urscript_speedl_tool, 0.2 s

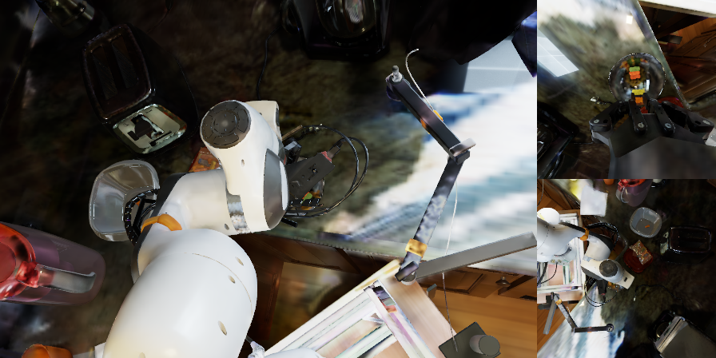R -236 886 297, -4 99 10, -76 3 -65, 23. Camera 961, -27 91 30, 96 28 0

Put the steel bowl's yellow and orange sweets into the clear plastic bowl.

speedl(in_tool([-0.104, 0.096, -0.112, -0.02, 0.07, 0.01]), a=5)
rq_move(195)
